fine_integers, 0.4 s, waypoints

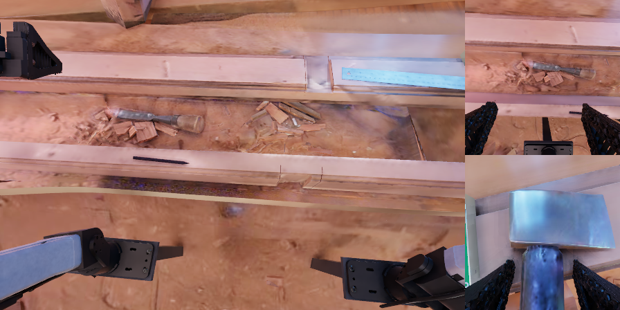R 418 -593 146, 37 -14 -92, -27 -96 4, 63. L 274 352 308, 46 -2 -89, 0 -100 2, 94. Camera 46 12 569, 36 7 -93, 8 -100 -4
41760,-59297,14562,29648,-3944,5939,6316,27373,35225,30821,30310,11,7310,9400

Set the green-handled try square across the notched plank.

41130,-59193,16338,29693,-4112,6005,6422,27367,35219,30825,30308,12,7309,9400
